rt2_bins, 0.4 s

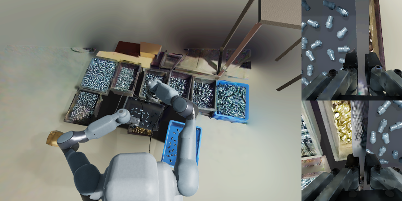R 597 -36 254, -3 28 -96, -94 31 12, 8. L 394 30 253, 3 -27 -96, -95 30 -12, 9. Camera 65 -47 1516, 40 -3 -92, -4 -100 1

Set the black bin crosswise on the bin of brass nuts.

0 133 126 119 127 129 133 255 132 121 119 127 129 133 255
